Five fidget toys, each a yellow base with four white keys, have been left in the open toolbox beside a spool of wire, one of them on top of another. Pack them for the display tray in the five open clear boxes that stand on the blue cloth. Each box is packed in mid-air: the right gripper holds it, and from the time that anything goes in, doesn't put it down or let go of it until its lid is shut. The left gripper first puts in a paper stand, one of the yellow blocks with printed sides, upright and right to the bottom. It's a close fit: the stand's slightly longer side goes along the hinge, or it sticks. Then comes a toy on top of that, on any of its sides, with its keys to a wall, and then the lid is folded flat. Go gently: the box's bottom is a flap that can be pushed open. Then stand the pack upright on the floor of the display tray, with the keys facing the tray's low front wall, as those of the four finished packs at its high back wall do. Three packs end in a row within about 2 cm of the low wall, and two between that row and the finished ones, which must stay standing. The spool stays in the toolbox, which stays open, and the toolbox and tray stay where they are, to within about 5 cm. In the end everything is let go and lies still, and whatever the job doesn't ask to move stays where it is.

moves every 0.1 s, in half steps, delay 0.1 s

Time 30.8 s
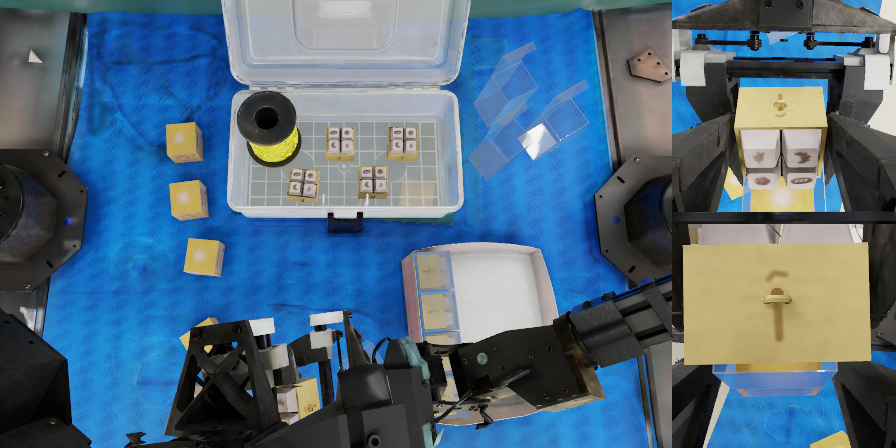C578 R484613233401501488488499599051 L496600235531595506514502401041

L487524495
L493526497498500498490
L490524498500500492490
L486520497503500486490
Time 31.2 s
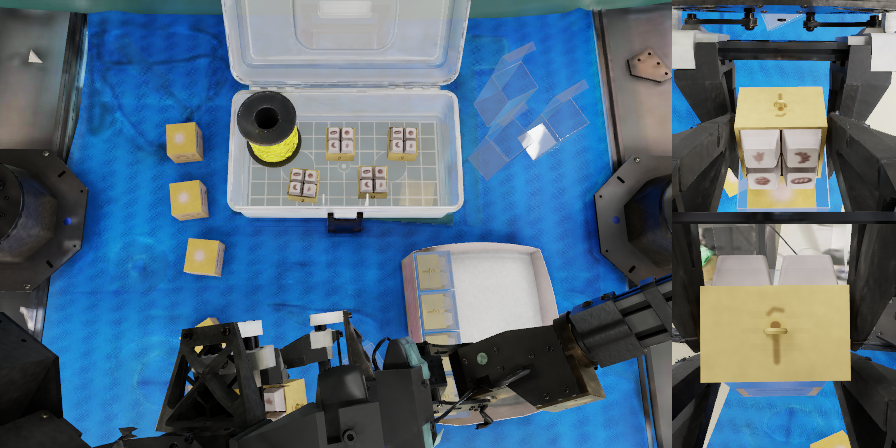C578 R484613233401501488488499599051 L494604234533594505514500401041

L487518495503500486490
L489514496504500489490
L494510499503500494490
L496506499
